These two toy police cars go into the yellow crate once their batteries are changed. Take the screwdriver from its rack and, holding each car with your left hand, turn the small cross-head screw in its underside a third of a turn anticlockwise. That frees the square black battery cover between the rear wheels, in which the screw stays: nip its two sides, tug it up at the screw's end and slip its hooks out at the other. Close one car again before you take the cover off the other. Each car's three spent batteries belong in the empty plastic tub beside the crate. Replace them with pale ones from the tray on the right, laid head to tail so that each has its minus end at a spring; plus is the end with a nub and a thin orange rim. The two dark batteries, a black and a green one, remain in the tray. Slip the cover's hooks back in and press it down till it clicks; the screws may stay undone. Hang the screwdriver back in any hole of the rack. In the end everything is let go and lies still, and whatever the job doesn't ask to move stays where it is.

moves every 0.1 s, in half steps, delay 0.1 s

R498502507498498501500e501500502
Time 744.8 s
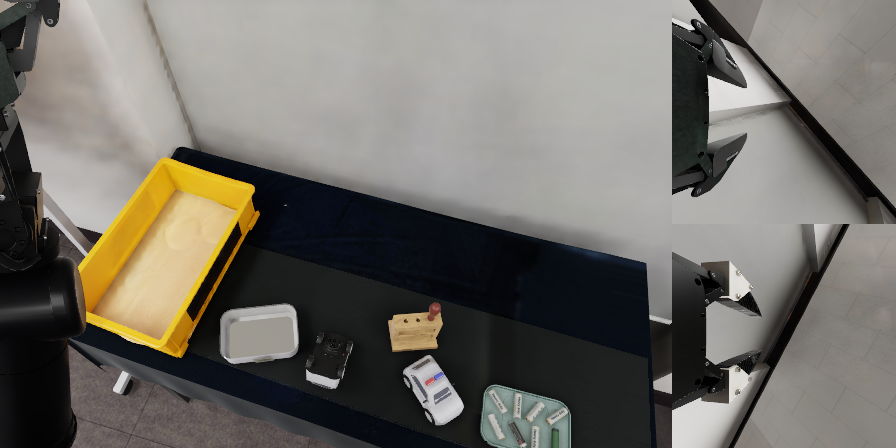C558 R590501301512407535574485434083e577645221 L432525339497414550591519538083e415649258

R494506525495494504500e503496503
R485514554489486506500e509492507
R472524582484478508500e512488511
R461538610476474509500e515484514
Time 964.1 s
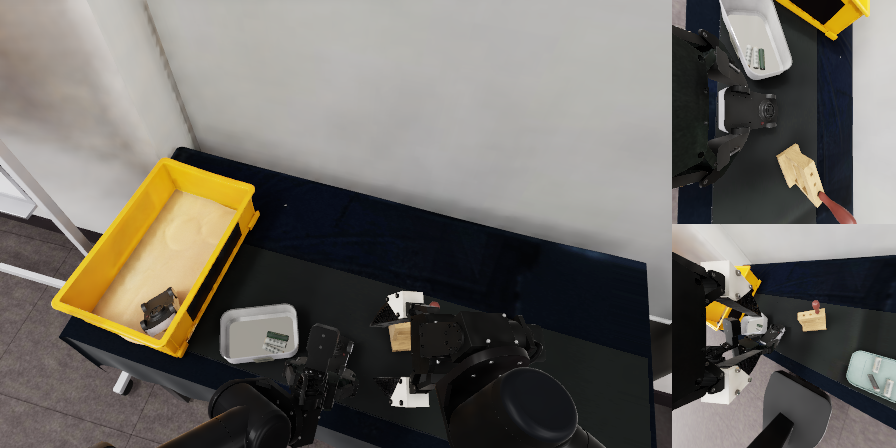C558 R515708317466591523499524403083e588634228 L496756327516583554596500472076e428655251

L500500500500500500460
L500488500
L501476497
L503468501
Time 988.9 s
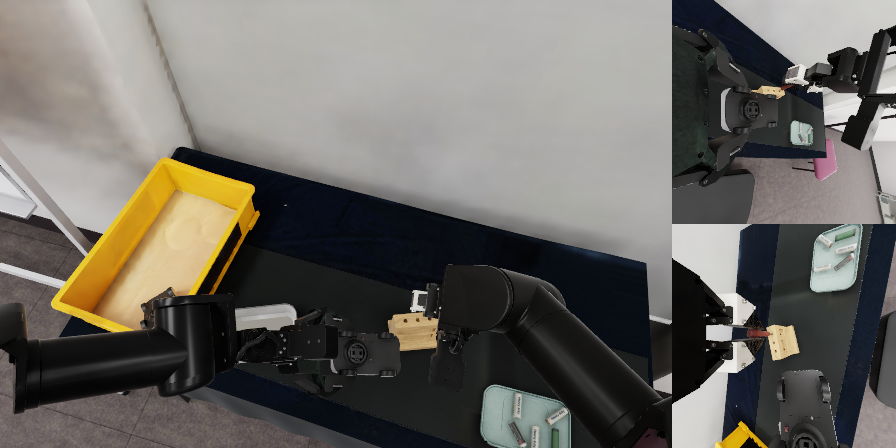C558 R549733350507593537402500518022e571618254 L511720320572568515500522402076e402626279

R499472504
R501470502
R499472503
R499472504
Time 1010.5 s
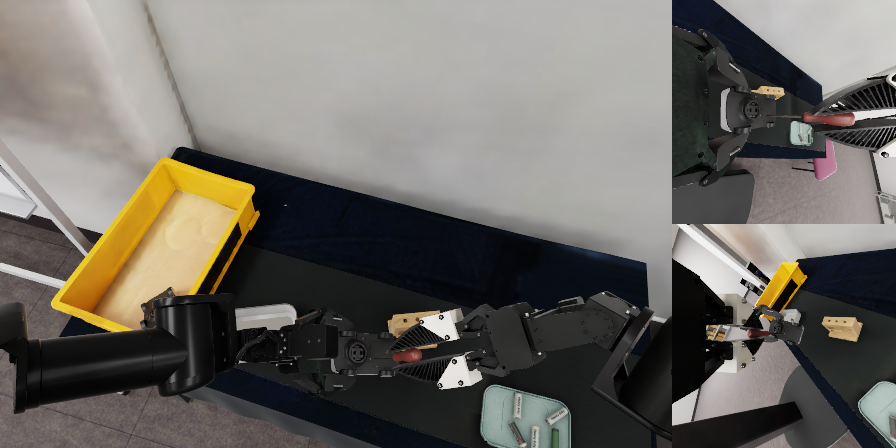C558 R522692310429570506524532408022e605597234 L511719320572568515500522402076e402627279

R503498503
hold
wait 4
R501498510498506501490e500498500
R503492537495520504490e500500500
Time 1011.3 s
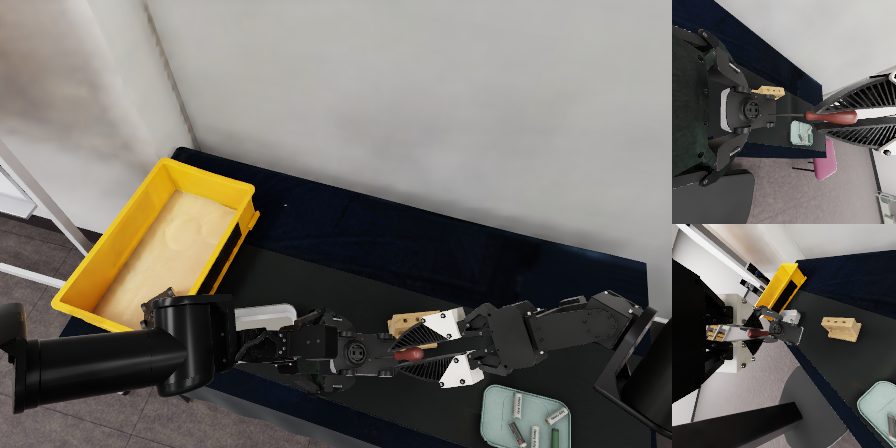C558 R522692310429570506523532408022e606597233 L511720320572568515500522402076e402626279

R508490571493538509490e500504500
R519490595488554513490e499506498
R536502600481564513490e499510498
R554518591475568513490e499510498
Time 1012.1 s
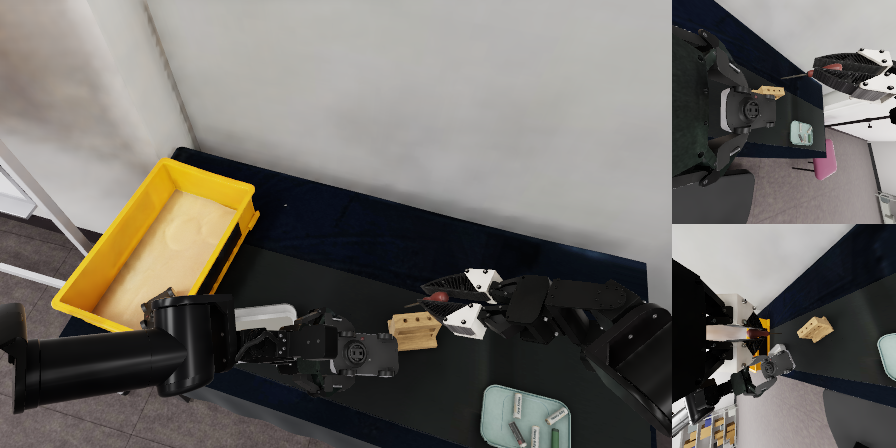C558 R538697339439569540447503415022e606599233 L511720320572568515500522402076e402626279

R534542483473532503490e501506496
R518526485484516502490e499504498
R505508496494506502490e500502500
hold
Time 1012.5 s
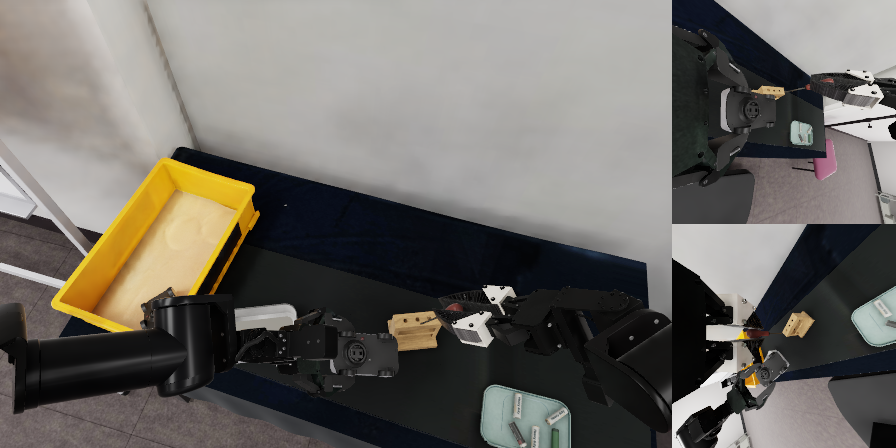C558 R545704336446574540432489428022e606600232 L511720320572568515500522402076e402626279

hold
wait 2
R500502506501502497490e499500503
R503502520501510497490e494502506
R505502538499518498490e488504515
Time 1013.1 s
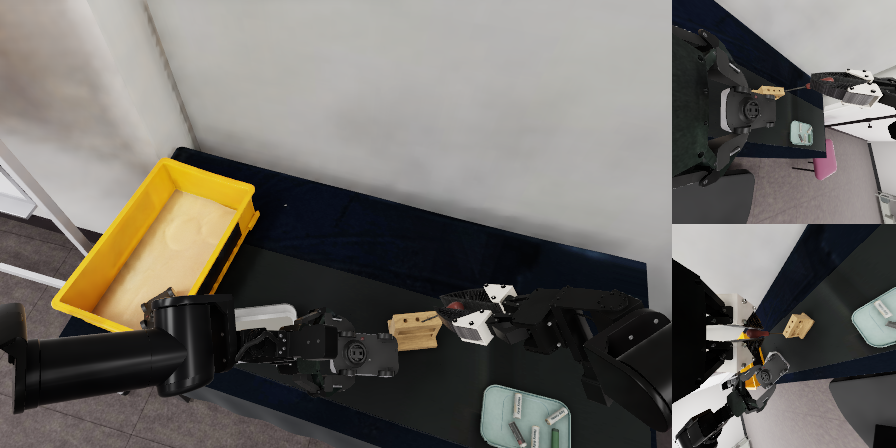C558 R546704338447574542430490430022e605600233 L511720320572568515500522402076e402626279

R508502557501524497490e481506524
R514502569501530497490e477508530
R516508569499536496490e470510534
R519512565495540493490e465512538
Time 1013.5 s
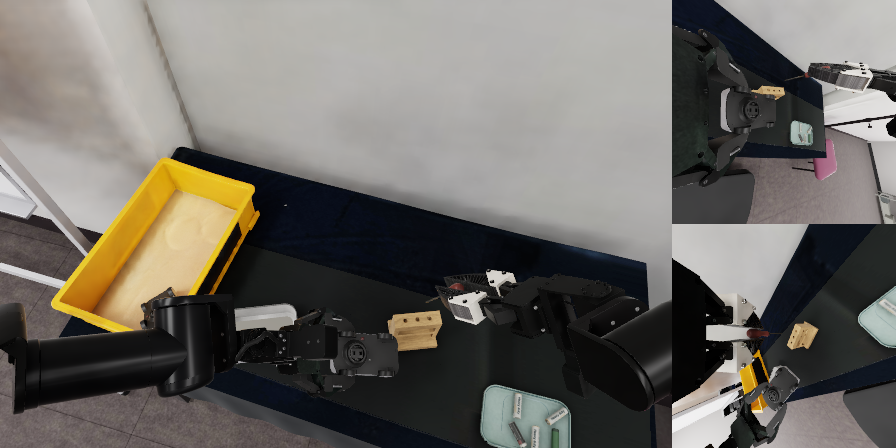C558 R549705349458575551417491445022e602601237 L511720320572568515500522402076e402626279

R515516554492540494490e461514539
R510518541489540493490e457514541
R509522524485538493490e455514540
R498524505483534493490e454512538
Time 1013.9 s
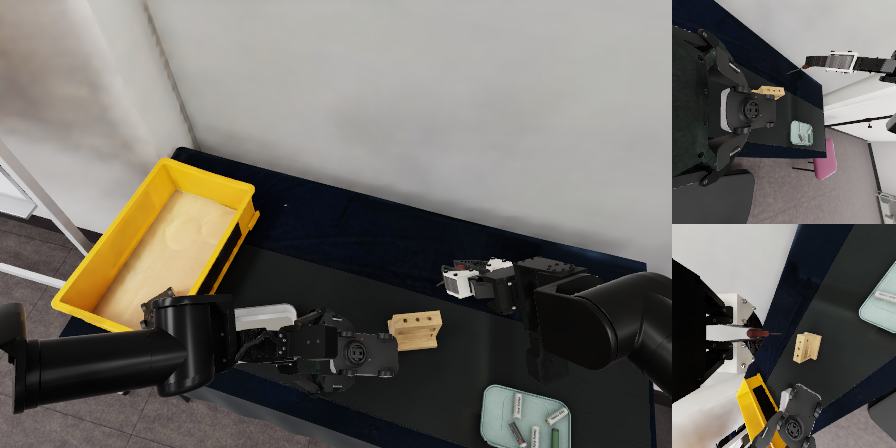C558 R554709359479580555404494472022e594603244 L511720320572568515500522402076e402626279

R493522492482532492490e455512533
R486522479480526492490e456512531
R477518472481522494490e458510526
R478514469483518493490e463508522
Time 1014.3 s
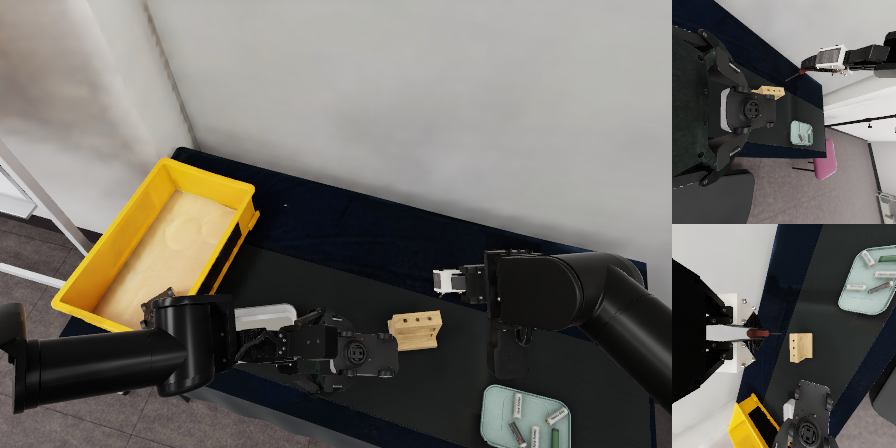C558 R554713356495588547400497495022e586605251 L511720320572568515500522402076e402626279

R478510469483512495490e468506518
R481506477489508498490e475506513
R488502489494504500490e487504507
R494502494e494502502
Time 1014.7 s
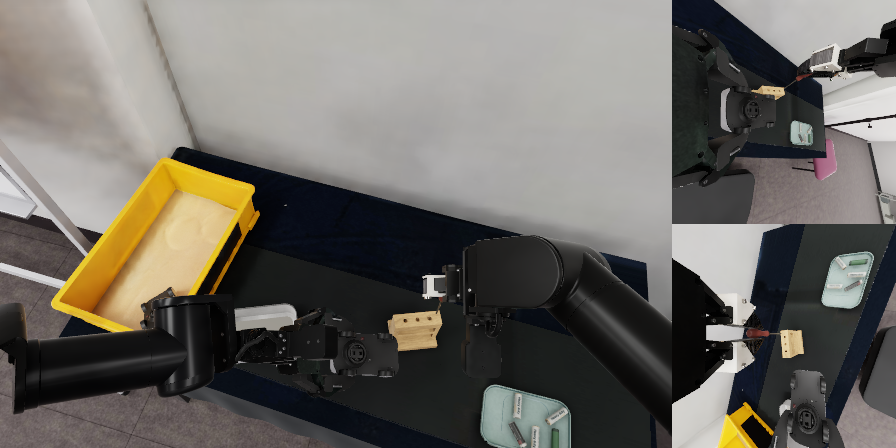C558 R551715351502592538400501503022e580606254 L511720320572568515500522402076e402626279

hold
hold
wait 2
R490506497
R484512497
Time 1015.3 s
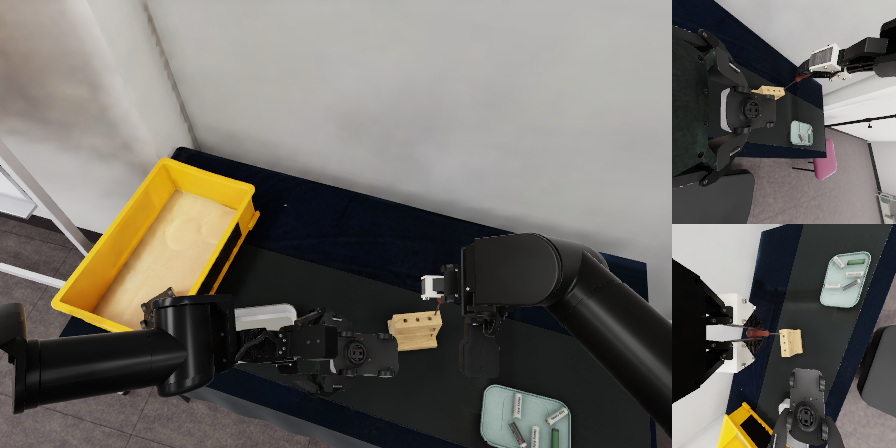C558 R550716350502593538400500504022e580607254 L511720320572568515500522402076e402626279

R484516497
R491514499
R500514500
R502514499
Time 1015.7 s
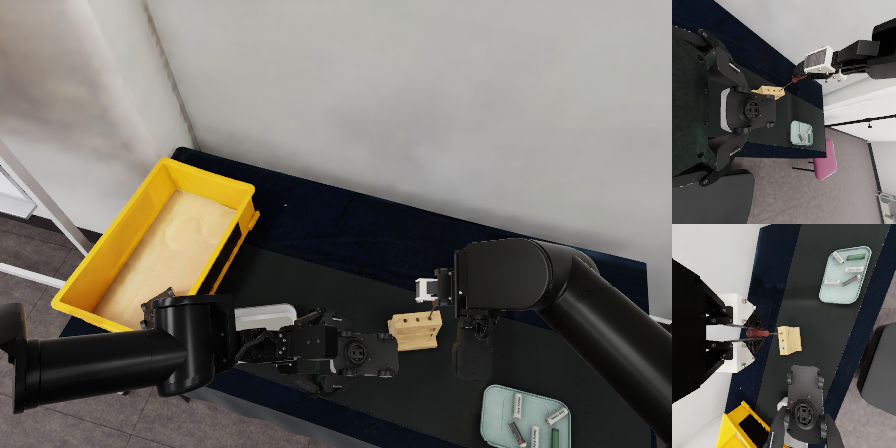C558 R548718350501593537400500504022e579608254 L511720320572568515500522402076e402626279

R500520500
R500528500
R499534498
R499536498
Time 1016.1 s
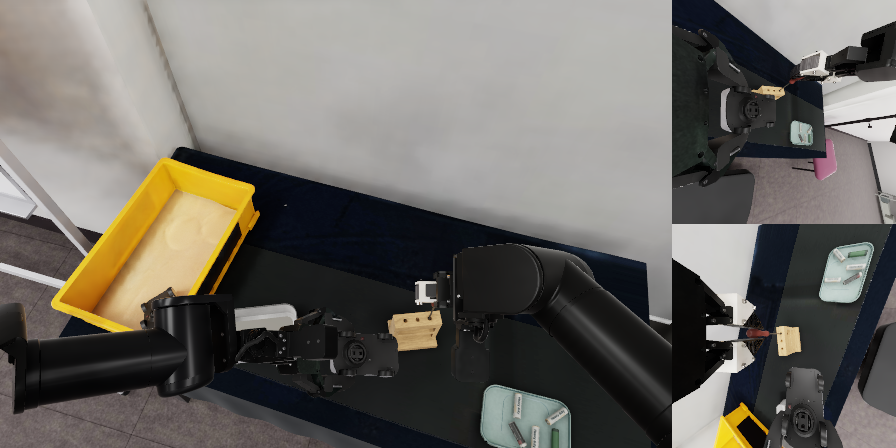C558 R548722350501593538400500504022e577610255 L511720320572568515500522402076e402626279

R501534497
R501528497
R501528497
R500530500
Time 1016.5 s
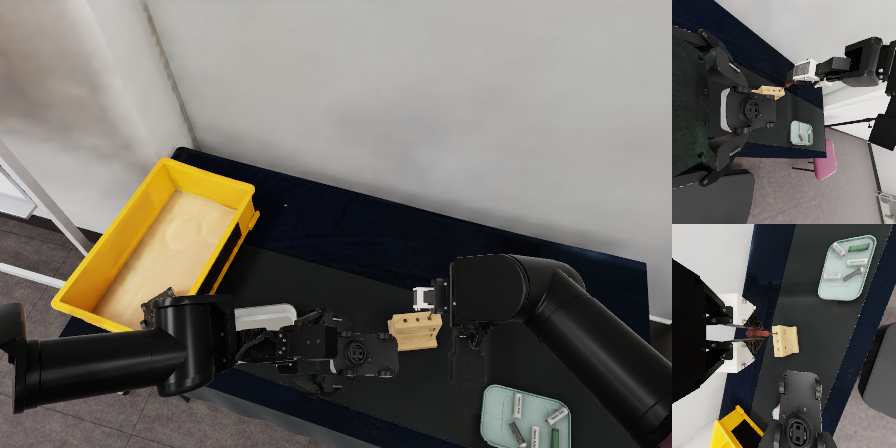C558 R548727350501593538400500504022e574612255 L511720320572568515500522402076e402626279

R499534498
R499534498
R501534497
R501528497
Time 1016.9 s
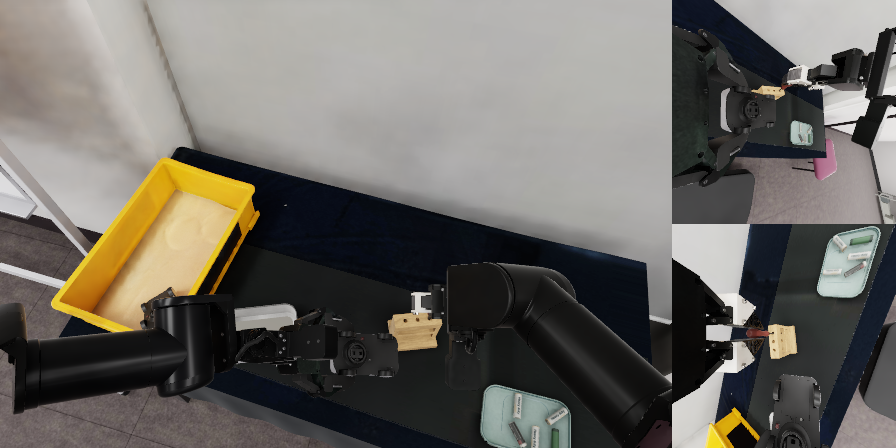C558 R548733350501593538400500504022e571614255 L511720320572568515500522402076e402626279

R501520497
R500512500
R500508500
R500506500
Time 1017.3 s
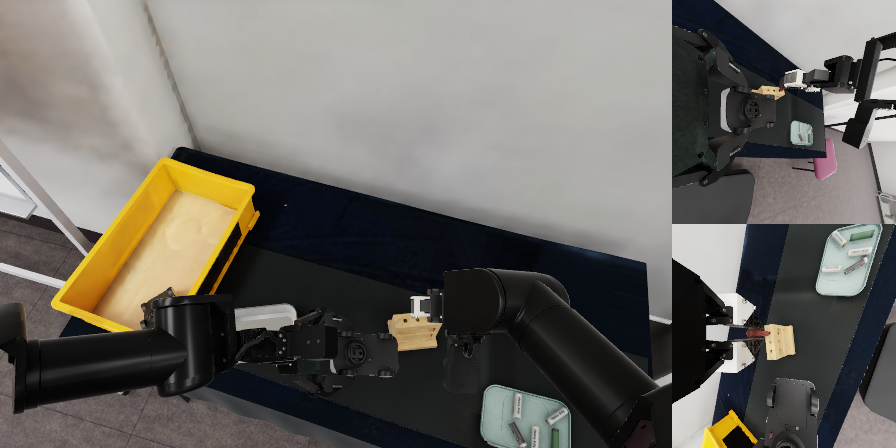C558 R548736350501593537400500504022e569616256 L511720320572568515500522402076e402626279

R500506500499500498532
R500504500499500498532
R500502500500500500529
R502502499500500500516
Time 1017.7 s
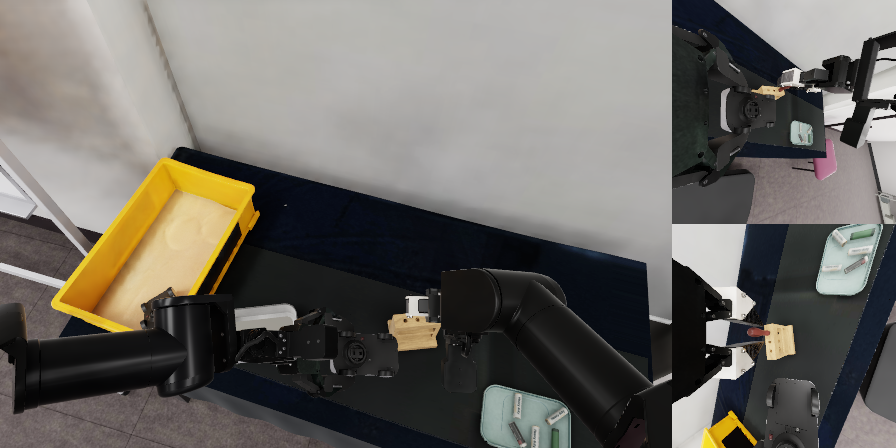C558 R548737350502593537400500504042e568616256 L511720320572568515500522402076e402626279

R502502499500500500506
hold
hold
hold
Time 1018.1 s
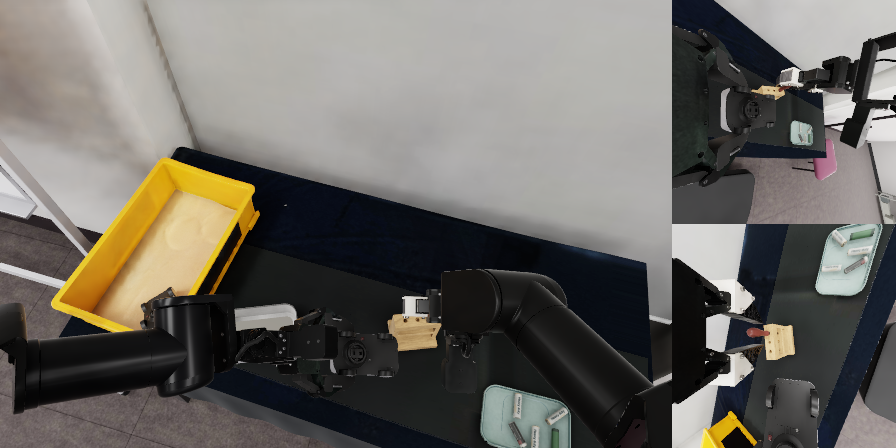C558 R548737350502593537400500504052e568616256 L511720320572568515500522402076e402626279

hold
R500488500
R500476500
R501466502
R500462506
R499462504
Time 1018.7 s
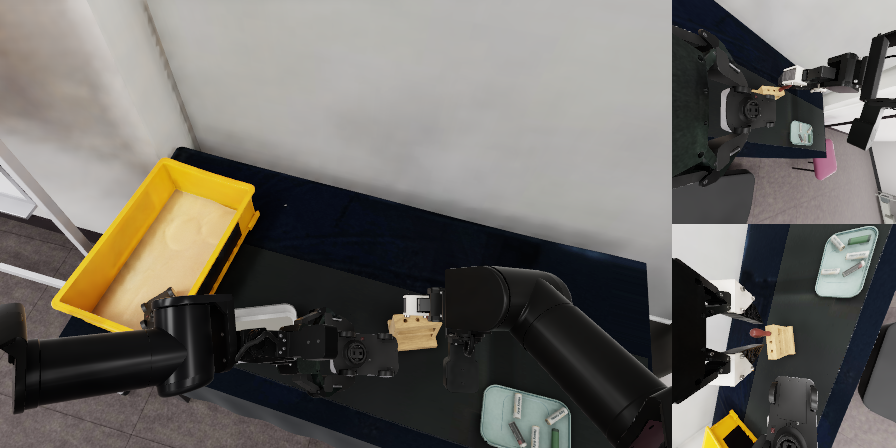C558 R548734349502593537400501504052e571614255 L511720320572568515500522402076e402626279

R499468504
R499468504
R499466504
R499462504
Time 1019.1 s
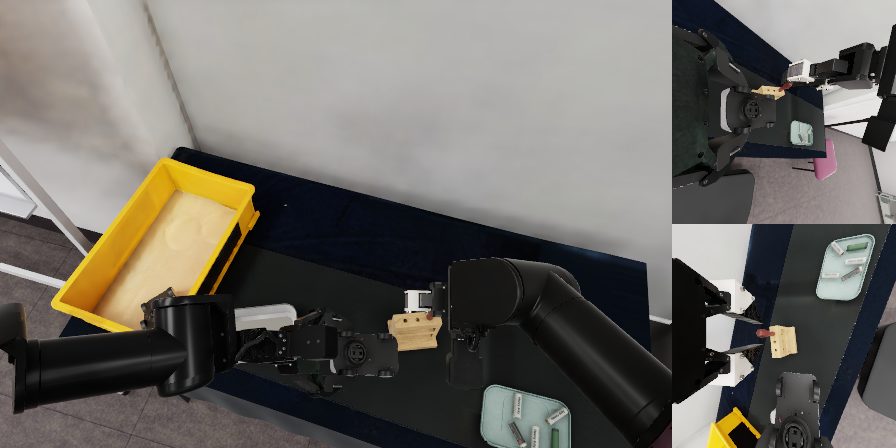C558 R548728349502593537400501504052e574612255 L511720320572568515500522402076e402626279

R499462504
R499462504
R499468504
R500480506
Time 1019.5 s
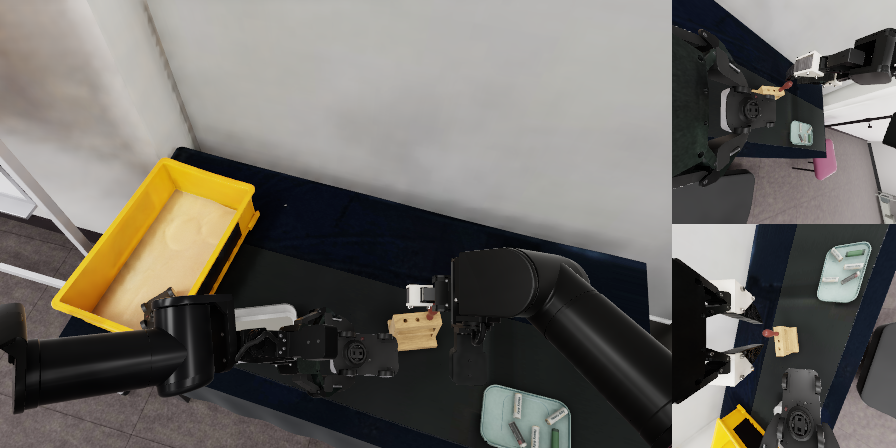C558 R548723349502593537400500504052e577610255 L511720320572568515500522402076e402626279

R499492504
R499496503
R499496503
R498496501
R498496501
R499496503
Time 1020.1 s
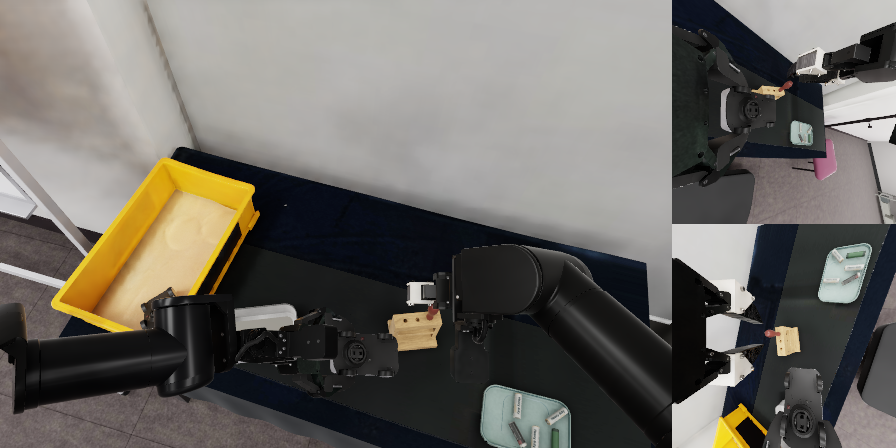C558 R548721350502593537400500504052e577609255 L511720320572568515500522402076e402626279

hold
hold
hold
hold
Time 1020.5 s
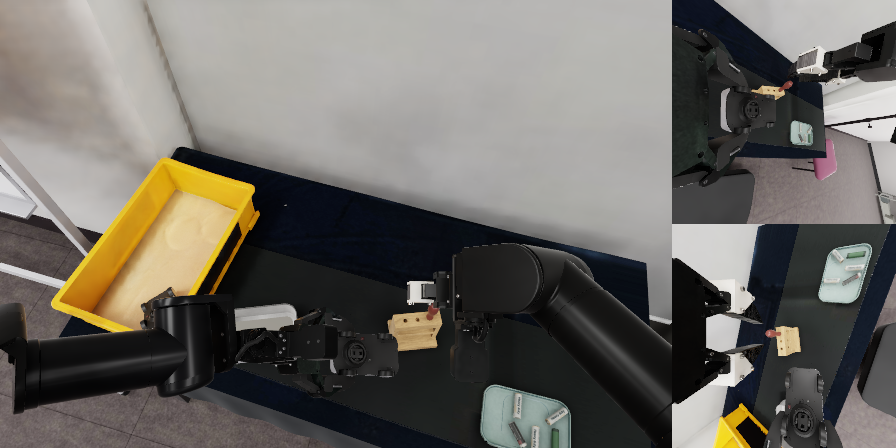C558 R548721350502593537400500504052e577609255 L511720320572568515500522402076e402626279

R492498501501502502500e503502497
R474494505503510509500e508508493
R450488509506522521500e515518484
R438482505505532532500e524526477
R437476501503542539500e529530468
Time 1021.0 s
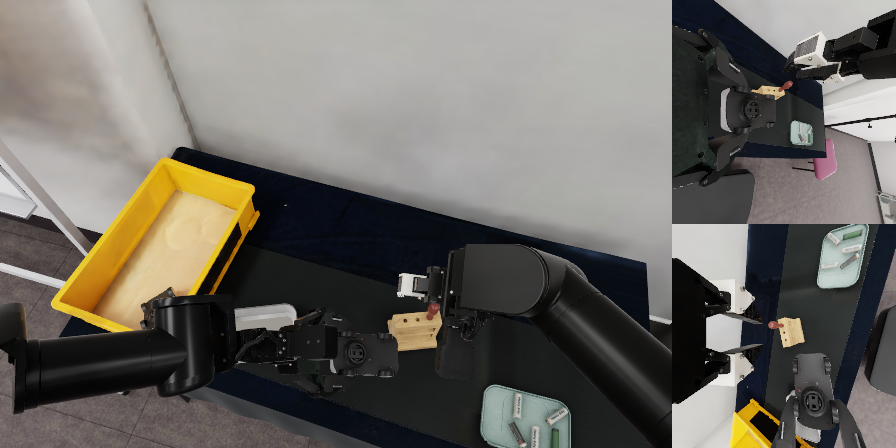C558 R541718352496592540402490515052e579611253 L511720320572568515500522402076e402626279

R449472495498552543500e532534463
R464472481490558544500e532538459
R479476465482562545500e533538454
R488482447476562545500e533536450
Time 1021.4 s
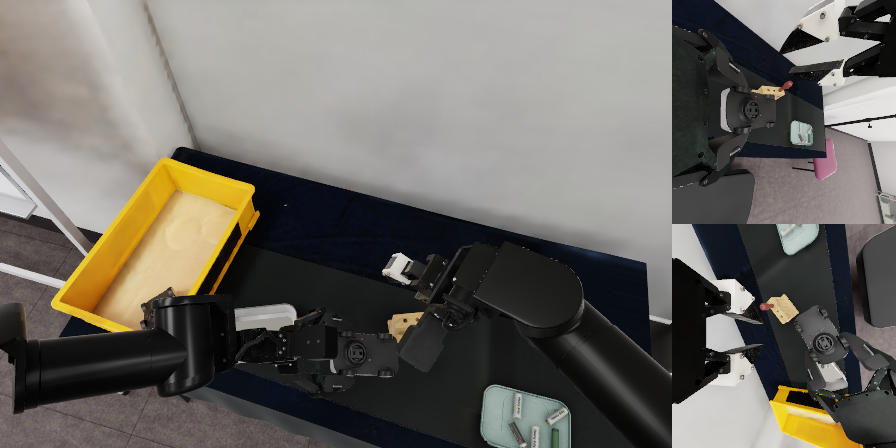C558 R532711351484590541422464551052e584617246 L511720320572568515500522402076e402626279

R496490429470558540500e531532451
R498496416464552536500e527528452
R494496413463544532500e523524458
R493496420467534527500e519518464
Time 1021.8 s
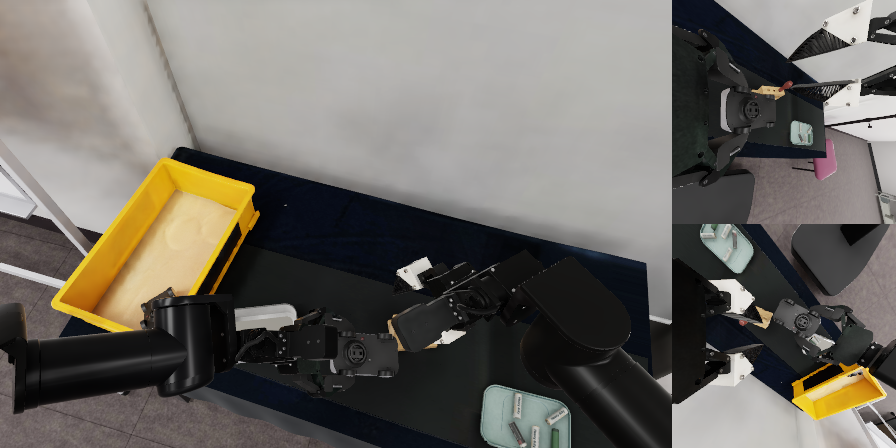C558 R530708337473592528460463584052e590623238 L511720320572568515500522402076e402626279

R493498432473524520500e515514471
R497500456483514512500e510508480
R500502481493506505500e505504490
R502502493
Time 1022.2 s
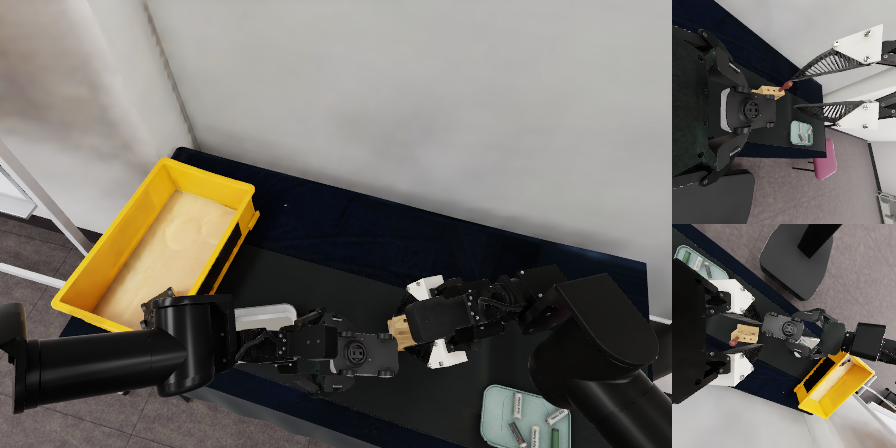C558 R529707327465592518477473593052e593625233 L511720320572568515500522402076e402626279

R501502496
R502504495
R502504495
R501504497
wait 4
R492506494499502503500e499506496
R472516487498512507500e494518489
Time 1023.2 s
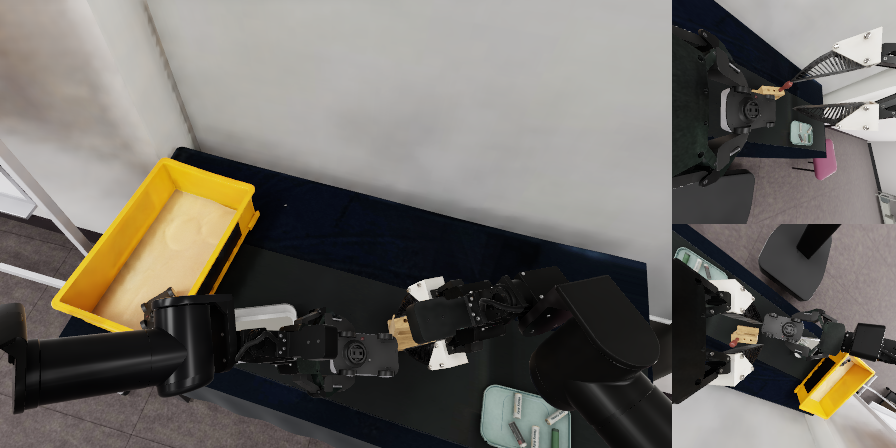C558 R529707326465592518478473594052e593626232 L511720320572568515500522402076e402626279

R447526476494522513500e489530481
R436534463490526514500e483538476
R442532461492524513500e483536476
R457522469495516510500e489526481
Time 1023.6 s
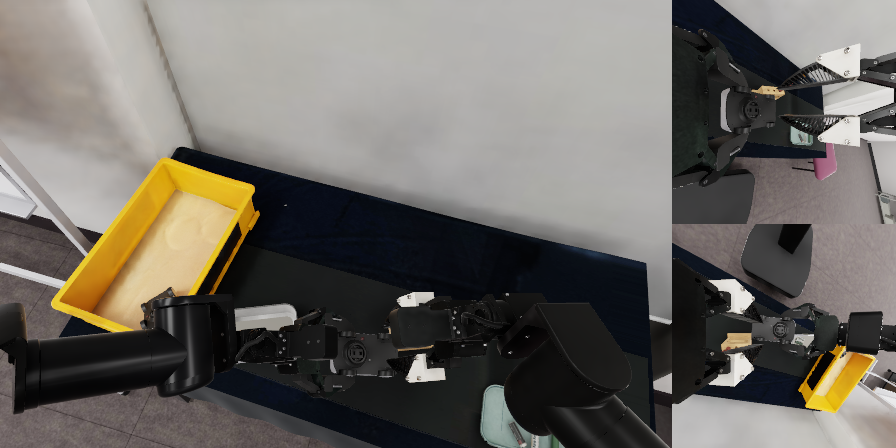C558 R521712322461590520495476597052e591630229 L511720320572568515500522402076e402626279

R479510484497506503500e495512491
R495500498
R497496503
R499496504
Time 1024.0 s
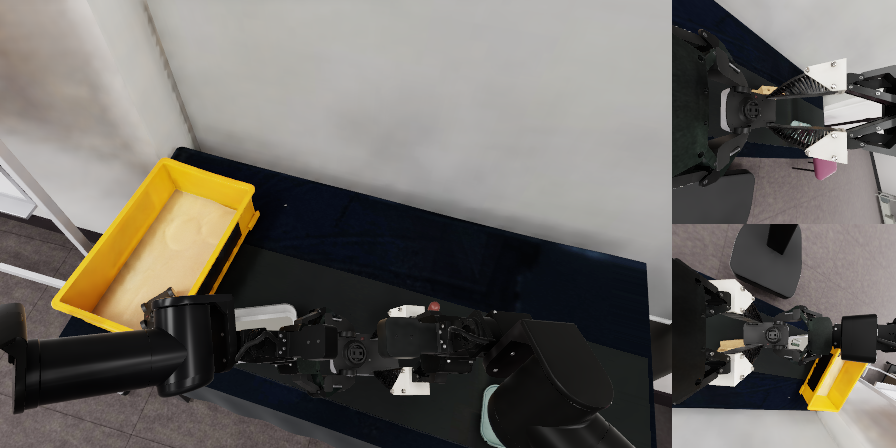C558 R517715318460589520501479598052e590633227 L511720320572568515500522402076e402626279

R499496504
R501496504
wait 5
R498506501
R494510502499500503500
R494514502
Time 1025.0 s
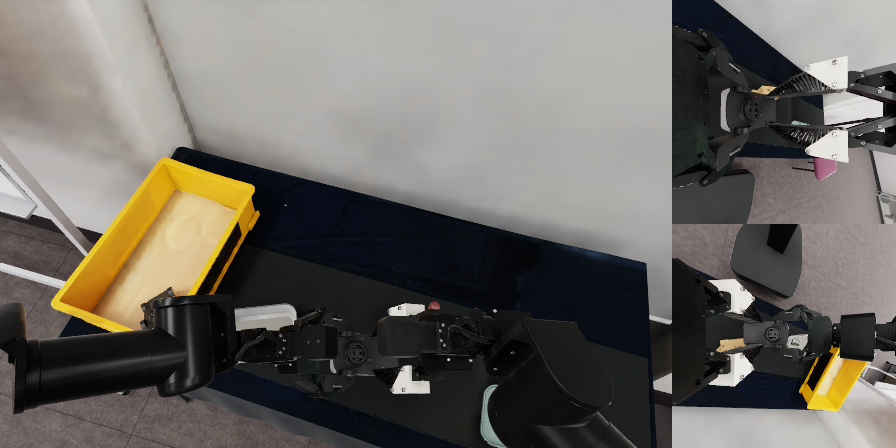C558 R517715319460589520500478598052e589633227 L511720320572568515500522402076e402626279

R494514502
R494514500
R491512499
R493514498
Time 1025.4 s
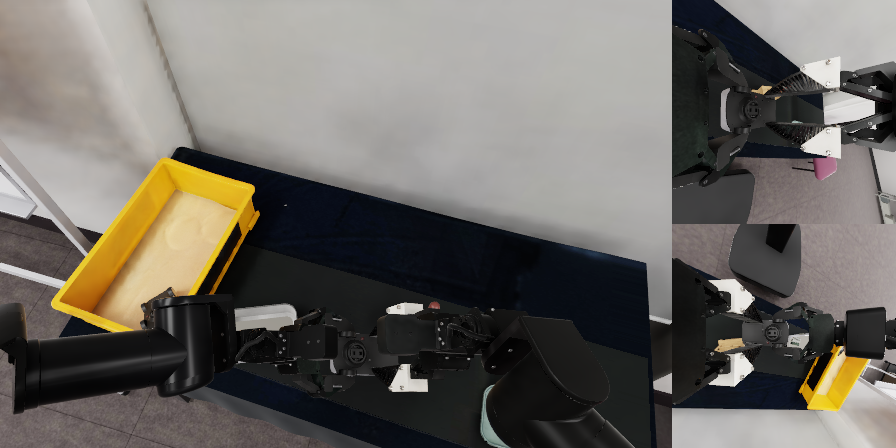C558 R516716320459589520501478598052e588634228 L511720320572568515500522402076e402626279

R493514498
R495512498
R494510496
R495512498
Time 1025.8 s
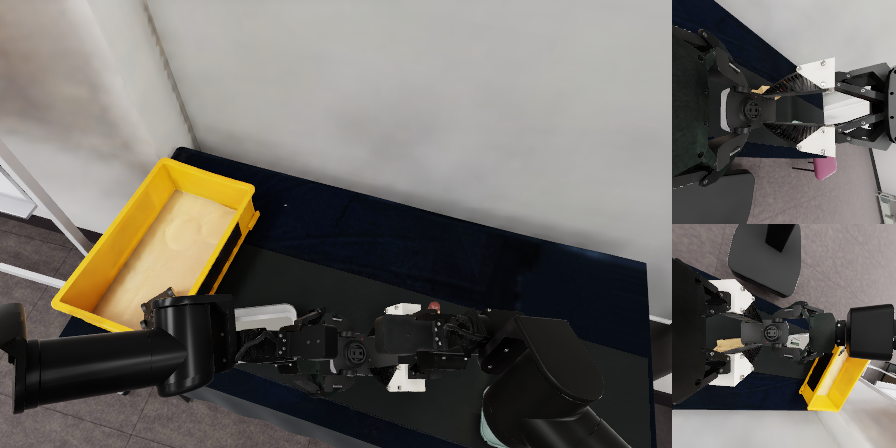C558 R515718320459589520501478598052e588634228 L511720320572568515500522402076e402626279

R494510496
R496508495
R497506497500500500460
R497506497500500500460
